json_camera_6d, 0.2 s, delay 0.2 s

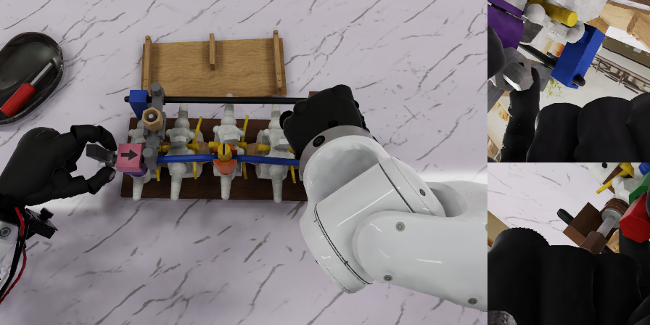R 98 -14 608, 2 36 93, -3 93 -36, 12, tips -4 -130 203, -4 -148 196, -24 -125 103, -9 -127 94, 10 -120 89. L -186 -5 647, 96 4 28, 2 -100 10, 19, tips 0 146 193, 2 165 187, -15 136 94, 0 135 82, 16 127 79. Camera 700, -2 -35 -93
{"right": {"position": [0.098, -0.014, 0.608], "rotation": [0.999, 0.019, -0.033, -0.030, 0.933, -0.359], "gripper": 0.012, "thumb": [-0.004, -0.130, 0.203], "index": [-0.004, -0.148, 0.196], "middle": [-0.024, -0.125, 0.103], "ring": [-0.009, -0.127, 0.094], "little": [0.010, -0.120, 0.089]}, "left": {"position": [-0.186, -0.005, 0.647], "rotation": [-0.280, 0.088, 0.956, 0.017, -0.995, 0.096], "gripper": 0.019, "thumb": [0.000, 0.146, 0.193], "index": [0.002, 0.165, 0.187], "middle": [-0.015, 0.136, 0.094], "ring": [0.000, 0.135, 0.082], "little": [0.016, 0.127, 0.079]}}

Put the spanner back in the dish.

{"right": {"position": [0.098, -0.014, 0.608], "rotation": [0.999, 0.018, -0.032, -0.028, 0.933, -0.358], "gripper": 0.000, "thumb": [-0.005, -0.131, 0.204], "index": [-0.004, -0.148, 0.196], "middle": [-0.024, -0.125, 0.103], "ring": [-0.009, -0.127, 0.094], "little": [0.010, -0.120, 0.089]}, "left": {"position": [-0.180, -0.005, 0.648], "rotation": [-0.255, 0.094, 0.962, 0.011, -0.995, 0.100], "gripper": 0.000, "thumb": [0.000, 0.146, 0.193], "index": [0.002, 0.166, 0.187], "middle": [-0.015, 0.136, 0.094], "ring": [0.000, 0.136, 0.082], "little": [0.016, 0.127, 0.079]}}
